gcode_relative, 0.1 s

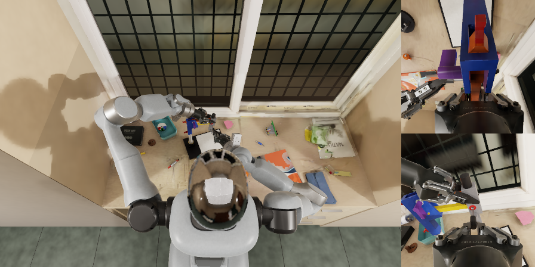R 499 -28 222, 78 36 -50, 20 -92 -35, 12. L 562 -24 236, 16 -69 -71, 98 21 1, 25. Camera -151 26 1309, 50 2 -86, 0 -100 -2

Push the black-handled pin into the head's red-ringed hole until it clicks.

T1 G91 G1 X-1.3 Y-0.9 Z0.0 A0.0 B0.0 C0.0 S0.0
T2 G91 G1 X0.6 Y0.4 Z0.1 A0.0 B0.0 C0.0 S0.0
